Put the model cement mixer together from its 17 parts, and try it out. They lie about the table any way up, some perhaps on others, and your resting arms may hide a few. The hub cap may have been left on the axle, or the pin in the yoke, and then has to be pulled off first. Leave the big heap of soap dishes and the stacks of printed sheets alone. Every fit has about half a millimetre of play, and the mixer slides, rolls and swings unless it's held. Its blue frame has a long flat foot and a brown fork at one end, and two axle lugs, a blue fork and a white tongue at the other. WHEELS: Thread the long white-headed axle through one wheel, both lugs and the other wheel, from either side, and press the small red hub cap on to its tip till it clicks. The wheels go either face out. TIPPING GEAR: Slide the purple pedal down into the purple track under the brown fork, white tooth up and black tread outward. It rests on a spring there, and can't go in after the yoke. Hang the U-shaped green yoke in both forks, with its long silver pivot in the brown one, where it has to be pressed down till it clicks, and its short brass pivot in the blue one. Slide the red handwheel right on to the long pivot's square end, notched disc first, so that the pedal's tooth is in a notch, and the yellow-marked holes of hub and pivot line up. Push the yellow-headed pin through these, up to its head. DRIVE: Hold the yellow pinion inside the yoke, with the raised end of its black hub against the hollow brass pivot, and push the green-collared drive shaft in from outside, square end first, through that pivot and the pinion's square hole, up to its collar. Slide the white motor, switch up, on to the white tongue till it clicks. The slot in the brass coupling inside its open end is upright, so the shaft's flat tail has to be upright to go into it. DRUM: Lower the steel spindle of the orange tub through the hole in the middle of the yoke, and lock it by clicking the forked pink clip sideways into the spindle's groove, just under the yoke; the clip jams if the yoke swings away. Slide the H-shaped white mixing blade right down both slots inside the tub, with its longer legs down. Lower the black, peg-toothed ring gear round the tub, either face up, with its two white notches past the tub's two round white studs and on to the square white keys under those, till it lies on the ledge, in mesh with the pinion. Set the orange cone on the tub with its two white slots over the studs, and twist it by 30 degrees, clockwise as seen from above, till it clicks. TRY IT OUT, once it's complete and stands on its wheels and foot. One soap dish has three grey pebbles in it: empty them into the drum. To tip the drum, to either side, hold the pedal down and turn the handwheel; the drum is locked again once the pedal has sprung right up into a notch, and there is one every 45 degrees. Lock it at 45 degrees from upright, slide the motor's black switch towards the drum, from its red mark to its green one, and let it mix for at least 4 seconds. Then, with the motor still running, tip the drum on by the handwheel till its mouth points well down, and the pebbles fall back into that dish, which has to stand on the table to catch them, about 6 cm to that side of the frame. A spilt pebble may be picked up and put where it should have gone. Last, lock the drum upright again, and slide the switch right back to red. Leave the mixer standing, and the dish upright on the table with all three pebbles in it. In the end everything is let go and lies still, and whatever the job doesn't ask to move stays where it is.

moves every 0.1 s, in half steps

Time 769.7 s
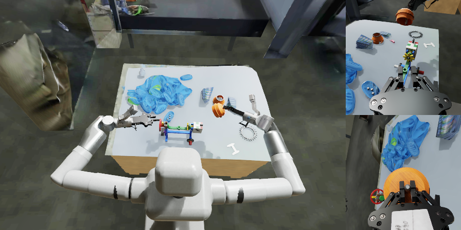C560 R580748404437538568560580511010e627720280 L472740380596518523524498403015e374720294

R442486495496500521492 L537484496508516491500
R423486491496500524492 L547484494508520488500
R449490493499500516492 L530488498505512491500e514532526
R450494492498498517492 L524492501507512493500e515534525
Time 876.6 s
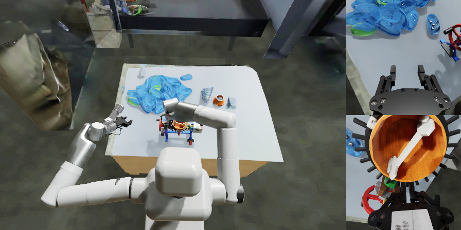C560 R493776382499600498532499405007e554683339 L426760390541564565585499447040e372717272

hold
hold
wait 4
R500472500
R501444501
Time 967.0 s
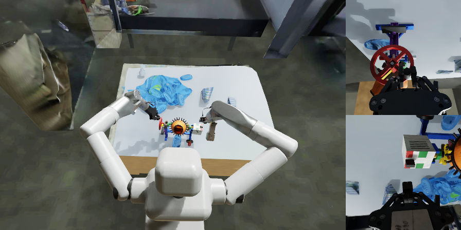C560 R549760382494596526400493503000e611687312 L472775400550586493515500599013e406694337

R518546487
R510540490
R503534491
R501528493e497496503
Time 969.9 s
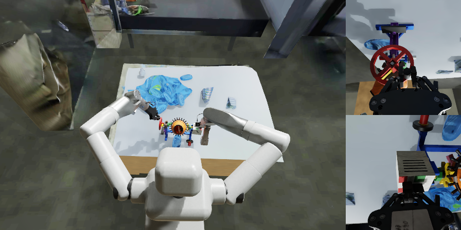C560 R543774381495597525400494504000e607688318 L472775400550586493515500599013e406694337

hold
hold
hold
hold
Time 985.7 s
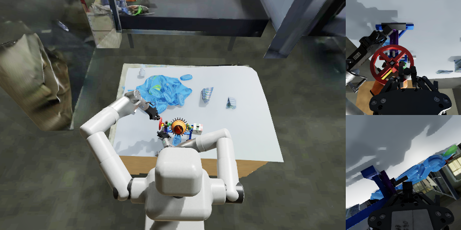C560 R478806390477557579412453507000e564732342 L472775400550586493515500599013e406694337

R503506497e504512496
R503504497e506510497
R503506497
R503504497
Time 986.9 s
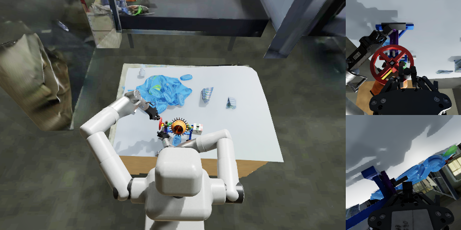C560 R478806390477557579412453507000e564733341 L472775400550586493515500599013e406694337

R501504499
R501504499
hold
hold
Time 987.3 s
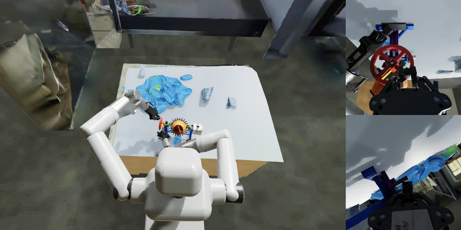C560 R478806390477557579412453507000e564733341 L472775400550586493515500599013e406694337

hold
hold
hold
hold
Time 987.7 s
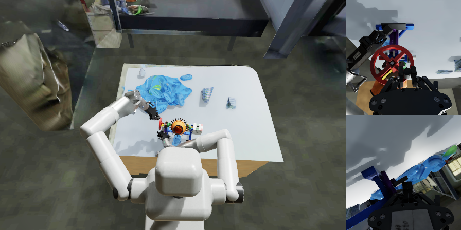C560 R478806390477557579412453507000e564733341 L472775400550586493515500599013e406694337

hold
hold
hold
hold
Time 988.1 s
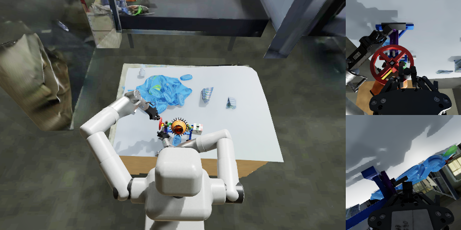C560 R478806390477557579412453507000e564733341 L472775400550586493515500599013e406694337

hold
hold
hold
hold
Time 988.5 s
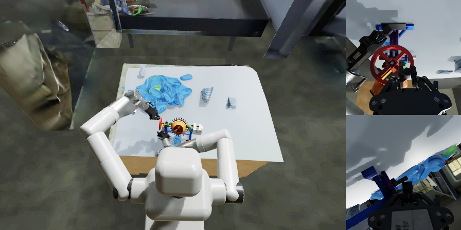C560 R478806390477557579412453507000e564733341 L472775400550586493515500599013e406694337

hold
hold
R501504499
hold
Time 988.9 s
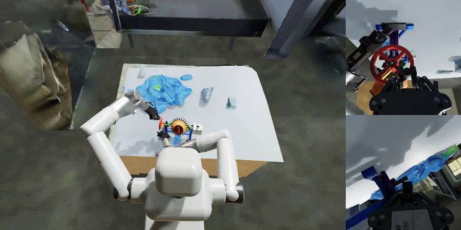C560 R478806390477557579412453507000e564733341 L472775400550586493515500599013e406693337

hold
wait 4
L500496494
L498492490
L497490486
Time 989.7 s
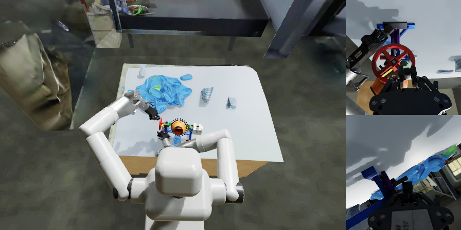C560 R478806390477557579412453507000e564733341 L472774399550586493515500599013e405693336

L497492486
L497492486
L497494486
L497494483
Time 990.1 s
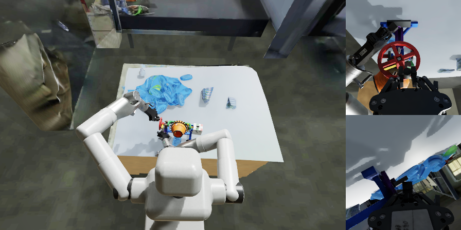C560 R478806390477557579412453507000e564733341 L472773396550586493515500599013e403692334

L497496483
L497498483
L495498485
L497500483
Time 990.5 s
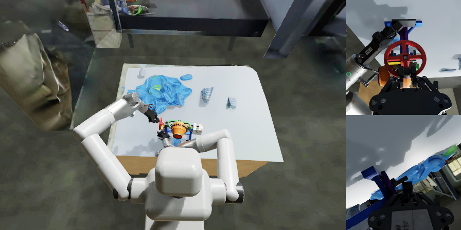C560 R478806390477557579412453507000e564733341 L471772393550586493515500599013e401691332

L497500483
L497502483
L497504486
L497504486
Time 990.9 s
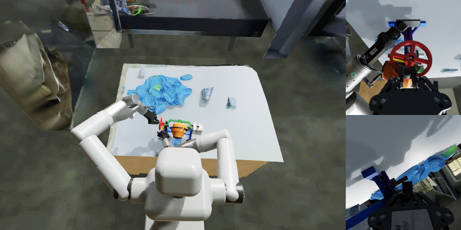C560 R478806390477557579412453507000e564733341 L471772390550586493515500599013e399691330

L495506485
L495508485
L497508486
L498508487
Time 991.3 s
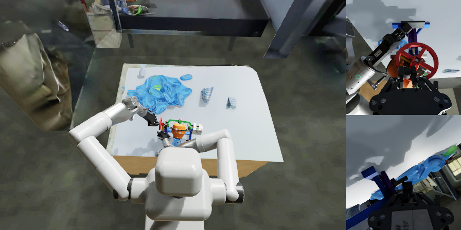C560 R478806390477557579412453507000e564733341 L470774387550586493515500599013e397691329

L497508489
L498506493
L498508493
L497510492e489514495
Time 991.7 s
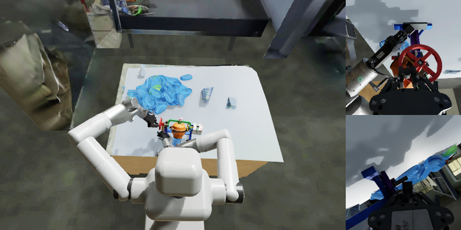C560 R478806390477557579412453507000e564733341 L470775386550586493515499599013e396691328

L498508493e490514496
L498504496
hold
hold
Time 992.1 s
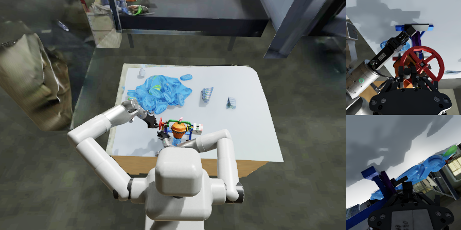C560 R478806390477557579412453507000e564733341 L470776385550586493515500599013e395693327

hold
hold
hold
hold
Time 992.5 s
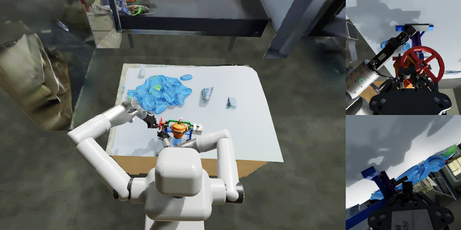C560 R478806390477557579412453507000e564733341 L470776385550586493515500599014e395693327

hold
hold
hold
hold
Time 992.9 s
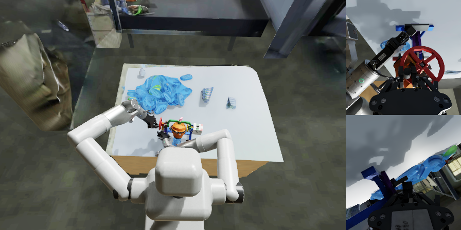C560 R478806390477557579412453507000e564733341 L470776385550586493515500599014e395693327

hold
hold
hold
hold
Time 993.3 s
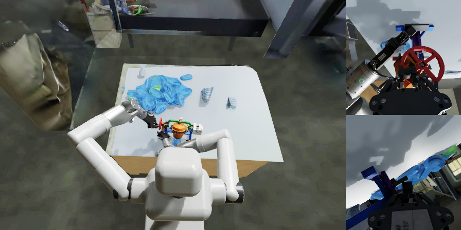C560 R478806390477557579412453507000e564733341 L470776385550586493515500599014e395693327

hold
hold
hold
hold
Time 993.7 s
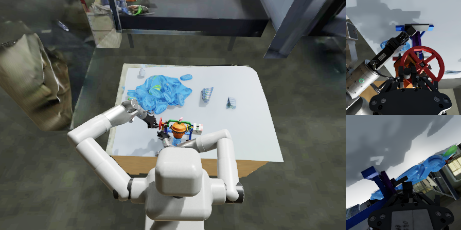C560 R478806390477557579412453507000e564733341 L470776385550586493515500599014e395693327

hold
hold
hold
hold
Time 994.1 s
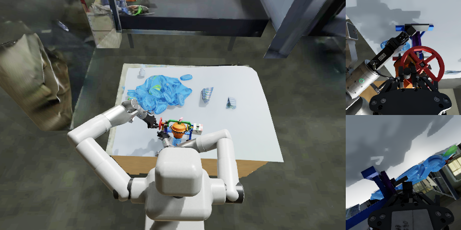C560 R478806390477557579412453507000e564733341 L470776385550586493515500599014e395693327

hold
hold
hold
hold
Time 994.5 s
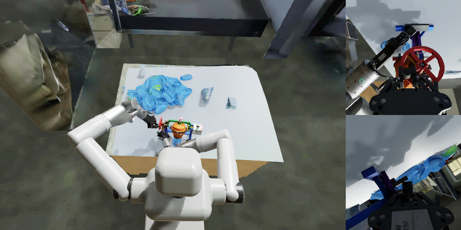C560 R478806390477557579412453507000e564733341 L470776385550586493515500599014e395693327

hold
hold
hold
hold
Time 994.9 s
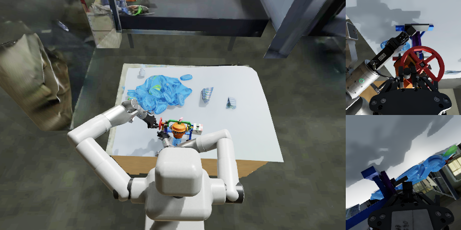C560 R478806390477557579412453507000e564733341 L470776385550586493515500599014e395693327

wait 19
R501504499
hold
L502492507
L502486513
R501504499 L503484517
L503484520
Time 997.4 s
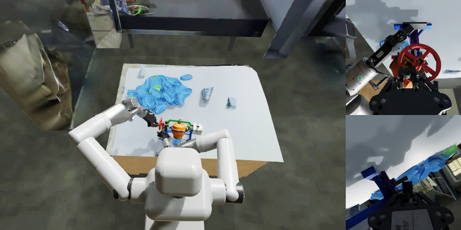C560 R478806390477557579412453507000e564733341 L470774387550586492515500599014e396692328

L503486523
Re507514496 L505488524
R501504499e508514494 L505492524
R501504499 L505494524
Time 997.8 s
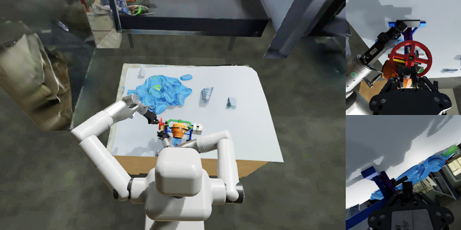C560 R478806390477557579412453507000e565734341 L471772391550586492515500599014e399692331

R501504499 L504498525
R501504499 L504500525
R501504499 L505504524
R501504499 L505506524
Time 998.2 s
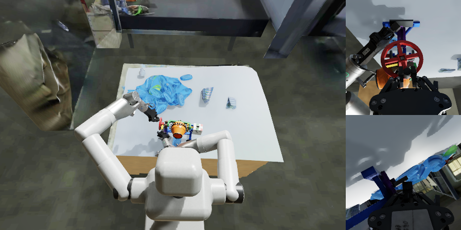C560 R478806390477557579412453507000e565735340 L471772395550586493515500599014e402693333

R501504499 L503510523
R501504499 L503512520
R501504499e505514494 L505514518
R501504499e507514493 L503516517e522502515
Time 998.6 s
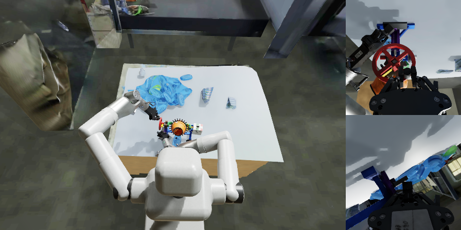C560 R478806390477557579412453507000e566735340 L472775399550586493515500599014e405694336

R503504497 L503518514
R501504499 L500520514
R501504499 L500522511
R501504499 L502524510
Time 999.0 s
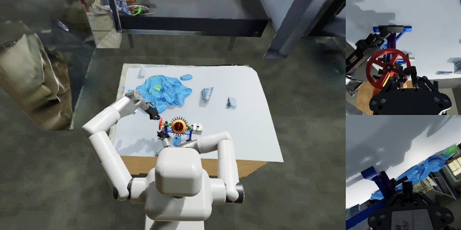C560 R478806390476557579412453507000e566736340 L472778402550586493515500599014e407695338

R501504499 L502526507
R501504499 L502526504
R501496499 L500516500
R501490499 L500508500
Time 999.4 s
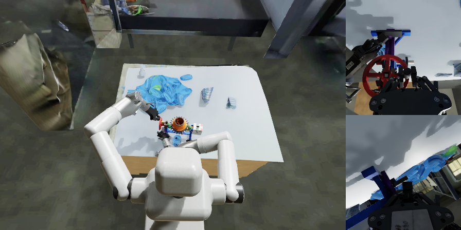C560 R478806390477557579412454508000e566736340 L473781402550586493515500599014e408697339

R501490499
R500486503
R499482504e507500498
R499478504e506498500
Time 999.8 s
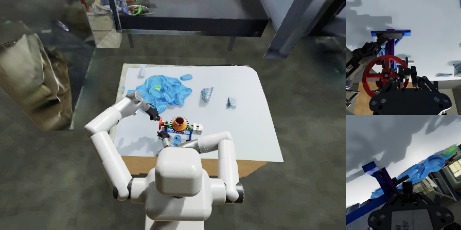C560 R479804389477558578411454508000e567735340 L473782402550586493515500599014e409697339

R497482503
R497482503
R496484504
R497488506
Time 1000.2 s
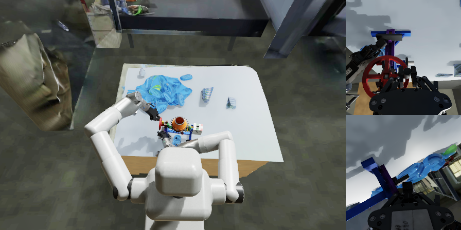C560 R479803389477558578411454508000e567735340 L473782402550586493515500599014e409697339

R497490506
R497490506
R496490504
R495490506
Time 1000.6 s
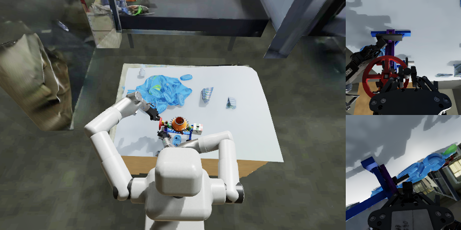C560 R479803389477558578411454508000e567735340 L473782402550586493515500599014e409697339

R496492504
R496492504
R496492504
R496492504
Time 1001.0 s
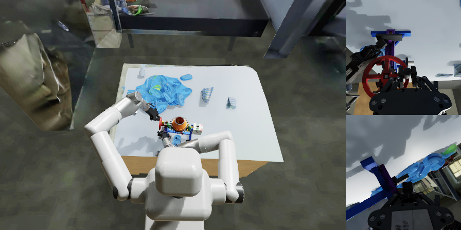C560 R479803389477558578412454508000e567735340 L473782402550586493515500599014e409697339

R496492504
R497494503
hold
hold
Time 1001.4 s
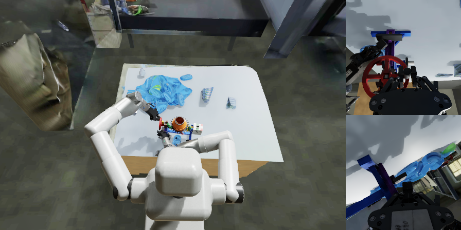C560 R479802389477557579412454508000e567735340 L473782402550586493515500599014e409697339

hold
hold
hold
hold
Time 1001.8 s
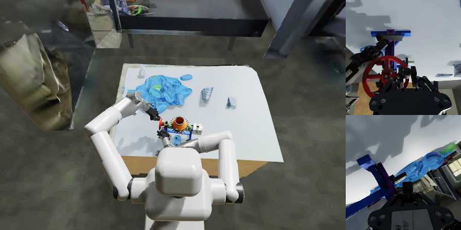C560 R478802390477557579412454508000e567734340 L473782402550586493515500599013e409697339

hold
hold
hold
hold
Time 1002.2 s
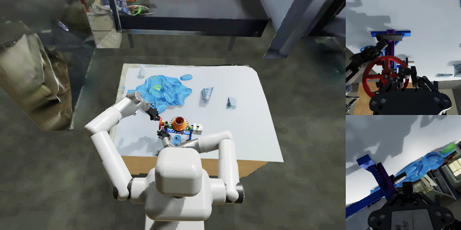C560 R478802390477557579412454508000e567734340 L473782402550586493515500599013e409697339

hold
hold
hold
hold
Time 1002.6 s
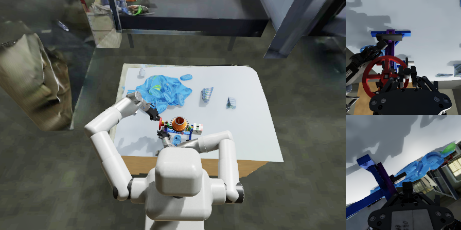C560 R478802390477557579412454508000e567734340 L473782402550586493515500599013e409697339

hold
hold
hold
hold
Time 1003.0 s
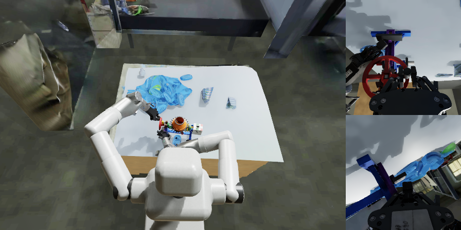C560 R478802390477557579412454508000e567734340 L473782402550586493515500599013e409697339

hold
hold
hold
hold
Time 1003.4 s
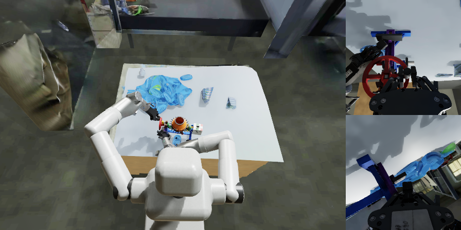C560 R478802390477557579412454508000e567734340 L473782402550586493515500599013e409697339

hold
hold
hold
hold
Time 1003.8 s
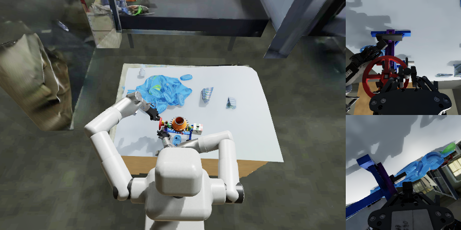C560 R478802390477557579412454508000e567734340 L473782402550586493515500599013e409697339

hold
hold
hold
hold
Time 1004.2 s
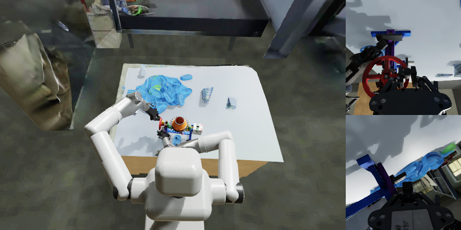C560 R478802390477557579412454508000e567734340 L473782402550586493515500599013e409697339

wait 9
R506486479
R513472460
R519456439497494494500
R526448428494492489500
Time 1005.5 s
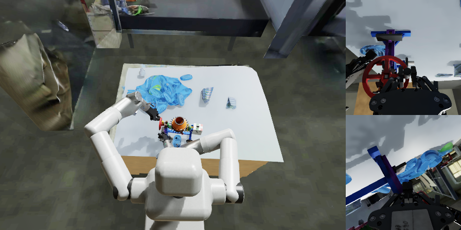C560 R481795381477559577411456507000e570728341 L473782402550586493515500599013e409697339

R536432432491486483500
R546424439488482478500e538390506
R560414460488482478500e552376494
R566408474489480476500
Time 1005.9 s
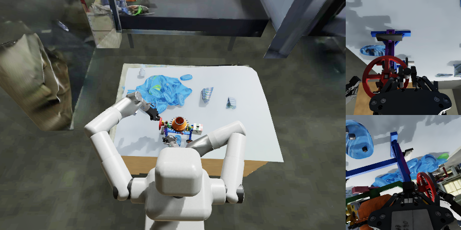C560 R491782368478570568404471499000e579710341 L473782402550586493515500599013e409697339

R575410491489482476500
R576412501489482479500e583400444
R581418513489484479500e580402433
R588418526489484476500
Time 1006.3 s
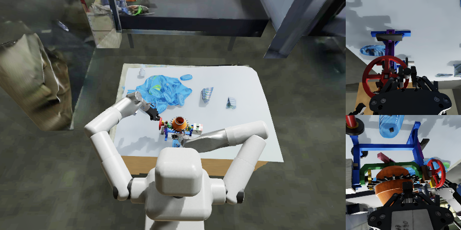C560 R507767367483581556402488487000e594692331 L473782402550586493515500599013e409697339

R579436530489486479500
R570448536492488482500
R557464529492490485500e524460460
R556476537497496492500e526472461
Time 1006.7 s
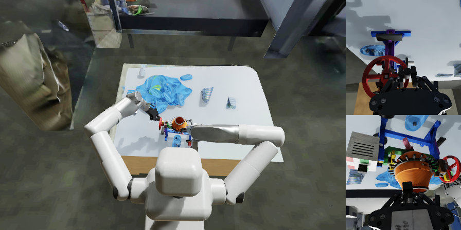C560 R519758372488586549402499478000e603686321 L473782402550586493515500599013e409697339

R564486543
R565496542
R548520542
R532540539
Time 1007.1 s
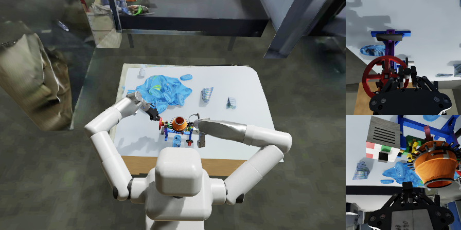C560 R529759381488585551402500478000e608687316 L473782402550586493515500599013e409697339

R523550528
R519540521
R512534511
R506532505
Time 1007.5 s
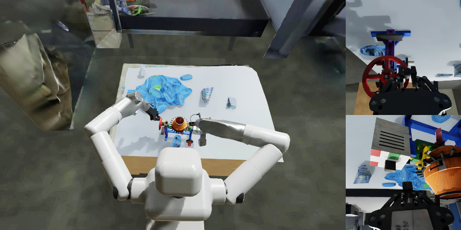C560 R532766385489586550402500479000e608690317 L473782402550586493515500599013e409697339

R503530500
R503526500
R503522500
R501518501
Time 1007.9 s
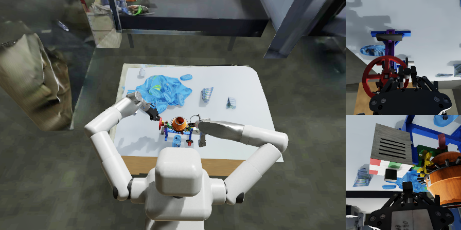C560 R532770386489586550402500479000e608692319 L473782402550586493515500599013e409697339

R500518500
R500518500
R501516499
R503510500
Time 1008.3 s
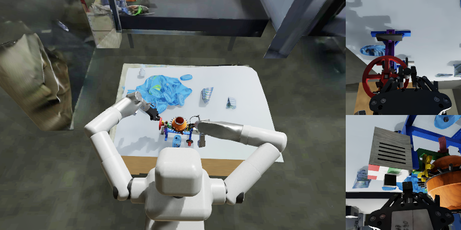C560 R532772386489586550402500479000e607692319 L473782402550586493515500599013e409697339

R503506500
R501504499
R501504499
R501504499
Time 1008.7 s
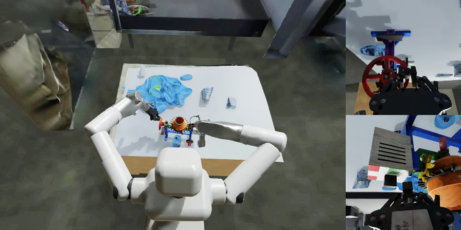C560 R532772386489586550402500479000e607693319 L473782402550586493515500599013e409697339

R501504499
R501504499
R501504499
R501504499
